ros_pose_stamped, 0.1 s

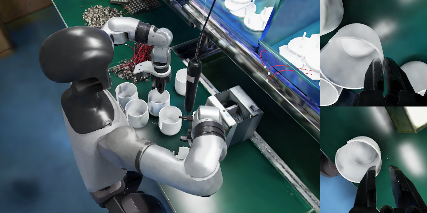R 212 -153 105, 8 11 -99, 82 -58 1, 17. L 255 138 71, 0 0 -100, 65 76 1, 5. Camera -65 -434 815, 30 54 -79, 87 -48 0
right_pose: {position: {x: 0.2120, y: -0.1534, z: 0.1051}, orientation: {x: -0.886, y: -0.458, z: -0.062, w: 0.029}}
right_gripper: {position: 0.0173}
left_pose: {position: {x: 0.2546, y: 0.1375, z: 0.0707}, orientation: {x: 0.349, y: 0.937, z: 0.003, w: 0.000}}
left_gripper: {position: 0.0047}

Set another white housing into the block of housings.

right_pose: {position: {x: 0.2118, y: -0.1536, z: 0.1051}, orientation: {x: -0.886, y: -0.459, z: -0.062, w: 0.028}}
right_gripper: {position: 0.0177}
left_pose: {position: {x: 0.2536, y: 0.1378, z: 0.0655}, orientation: {x: 0.348, y: 0.937, z: 0.003, w: -0.004}}
left_gripper: {position: 0.0177}
